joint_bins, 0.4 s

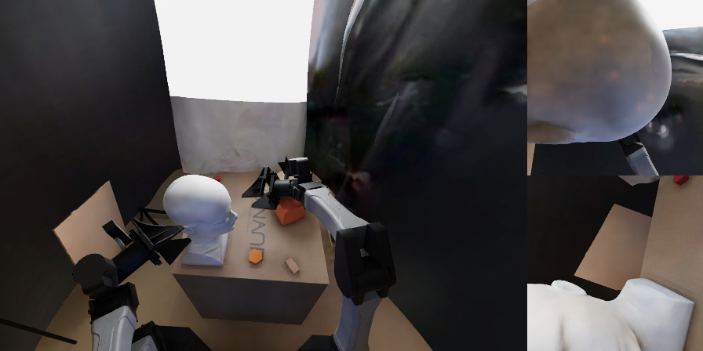R joints 16 111 87 -14 -54 42, 399 27 188, 21 91 -36, 19 -40 -90, 73. L joints 33 41 16 38 71 -100, 221 184 256, 77 -63 7, -8 1 100, 73. Camera -63 -22 785, 70 1 -71, 4 -100 3

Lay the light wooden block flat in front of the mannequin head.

125 107 114 92 148 79 254 128 129 127 132 128 127 250
